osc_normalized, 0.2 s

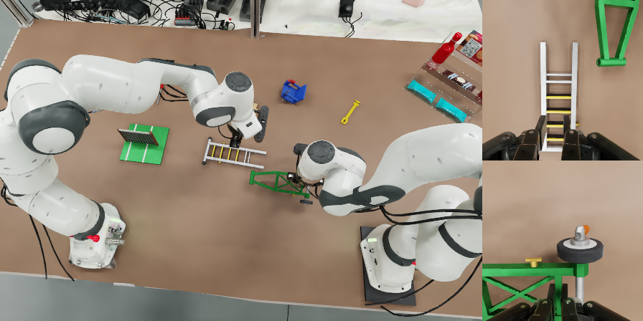R 197 -210 73, 6 -5 -100, -11 -99 4, 9. L 322 40 149, 0 0 -100, -99 10 0, 23. Camera -186 -4 1162, 39 2 -92, 8 -100 1

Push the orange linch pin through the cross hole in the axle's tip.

[0.270, -0.056, -0.028, -0.017, 0.201, -0.028, 0.99, 0.000, 0.000, 0.000, 0.000, 0.000, 0.000, 0.50]
